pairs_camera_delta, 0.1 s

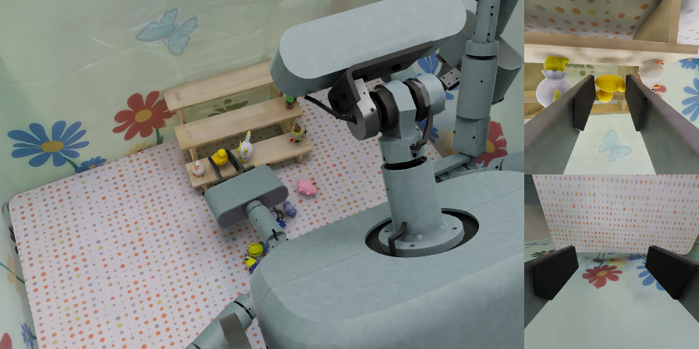R 387 -140 970, 3 54 84, -42 -75 50, 88. L -92 -31 1096, -44 -56 70, -89 40 -23, 37. Camera 1004, 0 -52 -85

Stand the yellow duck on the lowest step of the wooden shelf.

R: rotation rx=+0.0 ry=-0.1 rz=+0.0 | L: position x=+0 y=+2 z=+3 rotation rx=+0.6 ry=-0.1 rz=-0.4 grip=-11
